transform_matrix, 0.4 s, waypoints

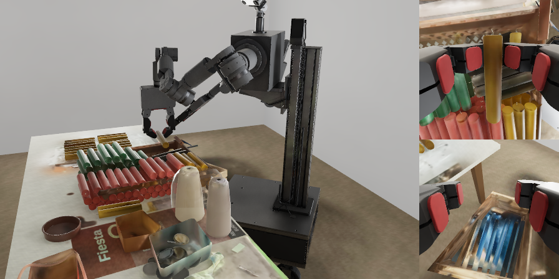R 707 -426 76, 75 -3 -66, -4 -100 0, 106. L 575 112 158, 9 -10 -99, -80 -60 -1, 3. Base. Head 44 48. Camera -382 1855 863, 33 -88 -34, -93 -36 0
right matrix: 0.662 -0.041 0.748 0.707 -0.025 -0.999 -0.032 -0.426 0.749 0.002 -0.663 0.076; gripper: 0.106
left matrix: 0.598 -0.796 0.090 0.575 -0.790 -0.605 -0.104 0.112 0.138 -0.009 -0.990 0.158; gripper: 0.003
base: 0.000 0.000 0.000
head: 0.767 0.837

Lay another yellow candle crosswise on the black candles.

right matrix: 0.662 -0.040 0.749 0.707 -0.025 -0.999 -0.032 -0.426 0.749 0.002 -0.662 0.076
left matrix: 0.600 -0.795 0.089 0.572 -0.788 -0.606 -0.108 0.109 0.140 -0.005 -0.990 0.113; gripper: 0.000
head: 0.765 0.837
